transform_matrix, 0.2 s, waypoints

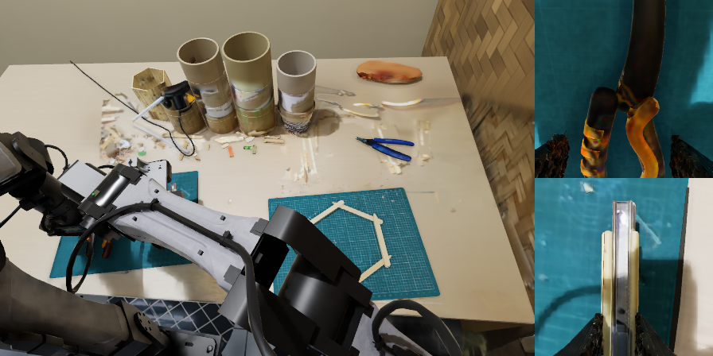R 241 271 44, 39 15 -91, 32 -95 -2, 21. L 196 430 21, -4 1 -100, 22 -97 -1, 63. Camera 44 2 572, 49 14 -86, 15 -99 -8
right matrix: 0.863 0.319 0.391 0.241 0.283 -0.948 0.149 0.271 0.418 -0.018 -0.908 0.044; gripper: 0.021
left matrix: 0.974 0.222 -0.036 0.196 0.222 -0.975 0.005 0.430 -0.034 -0.013 -0.999 0.021; gripper: 0.063

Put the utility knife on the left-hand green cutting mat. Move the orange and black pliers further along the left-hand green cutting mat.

right matrix: 0.877 0.216 0.429 0.254 0.204 -0.976 0.075 0.264 0.435 0.022 -0.900 0.023; gripper: 0.000
left matrix: 0.975 0.221 -0.037 0.196 0.222 -0.975 0.005 0.429 -0.035 -0.013 -0.999 0.020; gripper: 0.064
